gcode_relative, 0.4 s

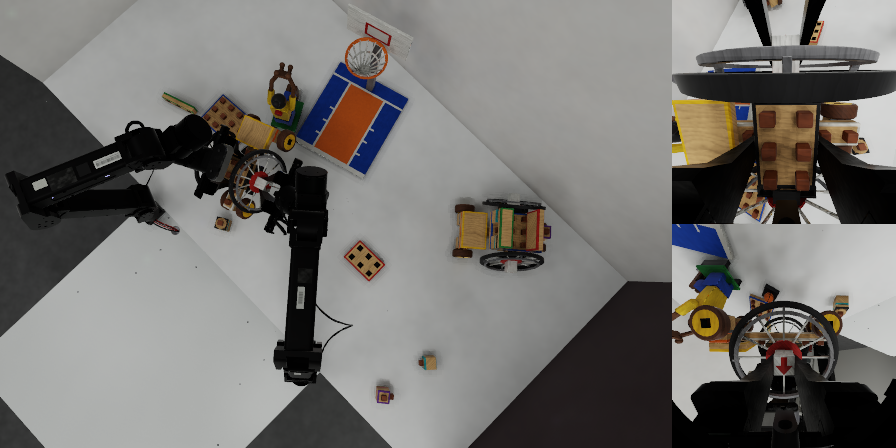R 269 75 219, -13 75 -64, -92 -34 -21, 24. L 249 156 179, 37 -49 -79, -91 -34 -22, 63. Camera 244 -179 1233, 8 7 -99, 71 -70 0

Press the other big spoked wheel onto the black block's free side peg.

T1 G91 G1 X-1.8 Y3.2 Z-2.5 A-0.3 B0.6 C1.1 S0.0
T2 G91 G1 X3.0 Y-2.7 Z3.9 A-0.6 B-1.4 C-0.4 S22.2
